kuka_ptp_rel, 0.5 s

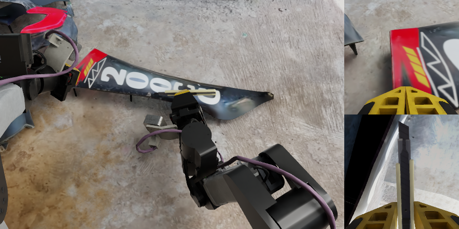R joints 29 104 26 67 25 -105, 396 -93 104, 98 6 -18, 15 35 93, 15. L joints 3 109 67 -8 30 26, 472 169 82, 58 -47 -67, -59 -81 5, 0. Camera 4 11 856, 42 -9 -91, -4 -100 8

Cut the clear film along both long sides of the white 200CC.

R: PTP_REL {A1 -1.75, A2 -0.08, A3 -1.33, A4 3.60, A5 -1.92, A6 0.31}
R: GRIP(0.0)
L: PTP_REL {A1 -0.05, A2 0.00, A3 -0.01, A4 0.02, A5 -0.03, A6 -0.04}
